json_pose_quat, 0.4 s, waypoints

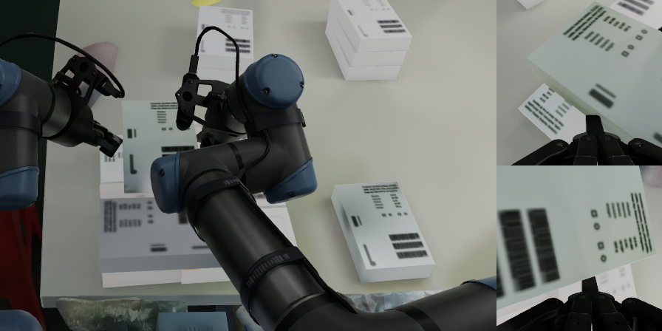R 887 -105 132, 53 24 -81, 85 -16 50, 0. L 877 47 129, 46 -50 -74, -74 -68 0, 0. Camera 6 0 924, 71 -15 -69, -11 -99 11
{"right": {"position": [0.887, -0.105, 0.132], "rotation": [0.094, 0.704, 0.642, 0.290], "gripper": 0.000}, "left": {"position": [0.877, 0.047, 0.129], "rotation": [0.145, 0.853, -0.375, 0.332], "gripper": 0.000}}

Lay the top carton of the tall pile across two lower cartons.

{"right": {"position": [0.894, -0.074, 0.136], "rotation": [0.092, 0.701, 0.644, 0.292]}, "left": {"position": [0.884, 0.068, 0.128], "rotation": [0.149, 0.853, -0.376, 0.330]}}
